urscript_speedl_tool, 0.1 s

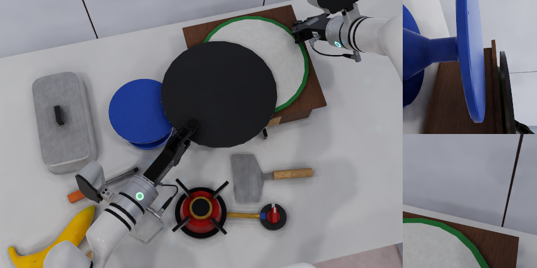R 197 897 547, -35 77 54, 84 1 54, 0. L -19 900 321, 57 17 80, 10 -99 14, 26. Camera 1024, 0 94 33, 100 0 0

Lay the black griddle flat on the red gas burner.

speedl(in_tool([0.000, 0.000, 0.000, 0.00, 0.00, 0.00]), a=5) # right
rq_move(255) # right
speedl(in_tool([0.009, -0.002, -0.002, 0.00, 0.00, 0.00]), a=5) # left
rq_move(148) # left
